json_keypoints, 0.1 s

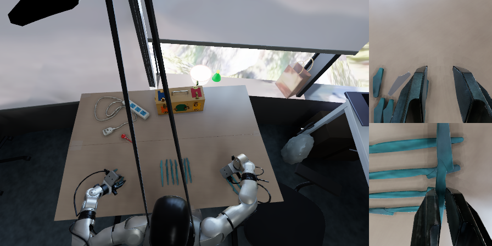R 296 -284 41, -3 0 -100, 86 51 -3, 9. L 196 302 50, 58 -43 -69, -58 -81 2, 27. Camera 42 -28 1021, 47 3 -88, 9 -100 1
{"right": {"points": [299.7, -284.0, 160.5, 283.8, -291.6, 40.9, 308.7, -276.8, 40.1]}, "left": {"points": [126.7, 353.5, 133.4, 182.5, 282.5, 50.9, 210.0, 320.8, 50.0]}}

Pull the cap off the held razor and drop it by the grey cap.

{"right": {"points": [288.9, -235.4, 179.7, 273.1, -226.2, 60.7, 291.5, -218.3, 60.5]}, "left": {"points": [140.4, 300.9, 142.3, 186.9, 216.2, 67.1, 222.2, 249.5, 67.0]}}
